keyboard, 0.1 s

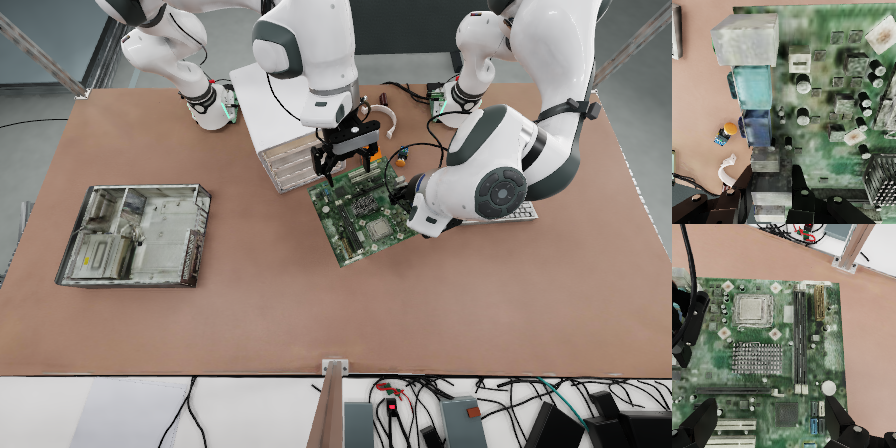R 22 549 314, 16 92 -35, -91 0 -41, 89. L 166 617 317, -14 88 46, -92 6 -39, 32. Camera 933, -2 94 34, 100 2 0

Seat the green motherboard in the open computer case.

L> x32
